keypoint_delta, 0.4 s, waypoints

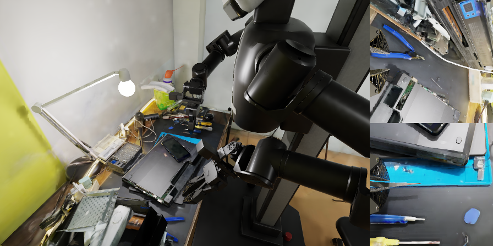R 37 671 799, -4 99 -11, 29 12 95, 9. L 3 617 375, -71 69 -15, -8 14 99, 22. Camera 717, 0 61 79, 100 0 0

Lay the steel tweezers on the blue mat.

R508513486501501507497500490 L500500500500500504500499496
